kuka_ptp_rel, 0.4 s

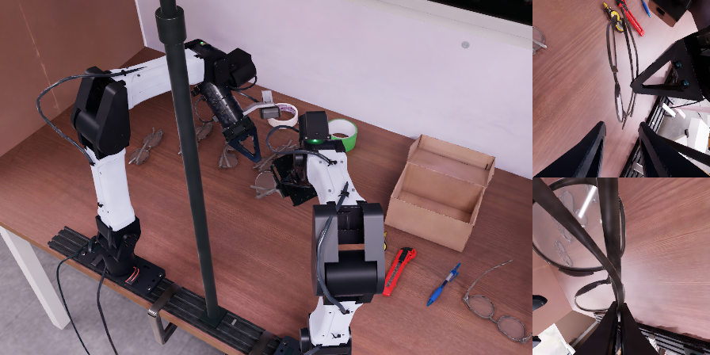R joints 32 81 63 -41 -21 64, 260 -8 188, 21 56 -80, -36 -72 -60, 5. L joints -15 96 87 -76 41 28, 278 64 231, -10 -65 -75, -67 -51 53, 31. Camera -430 -374 1021, 60 35 -72, 50 -87 0

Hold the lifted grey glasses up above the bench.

R: PTP_REL {A1 0.19, A2 -0.16, A3 -0.21, A4 0.14, A5 0.19, A6 0.01}
R: GRIP(0.0)
L: PTP_REL {A1 -0.14, A2 -0.04, A3 -0.42, A4 0.80, A5 -0.04, A6 0.21}
L: GRIP(29.8)
